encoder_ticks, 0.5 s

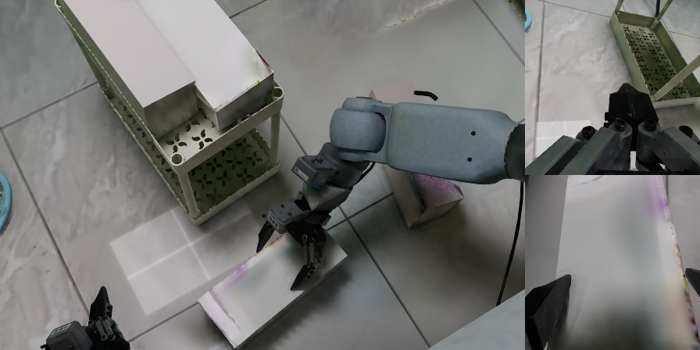R joints -29 52 -43 64 20 4 -62, 304 -75 73, -30 68 -67, 95 16 -27, 93. L joints 100 -66 -29 -111 -37 13 8, 378 179 218, 81 -36 -47, -19 -91 38, 0. Camera 118 57 1185, 29 -17 -94, -50 -87 0
1713,2645,1555,2774,2276,2093,1346,93,3183,1294,1723,782,1627,2194,2137,0

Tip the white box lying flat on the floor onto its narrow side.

1631,2522,1559,2967,2185,2143,1543,93,3183,1294,1723,782,1627,2194,2137,0
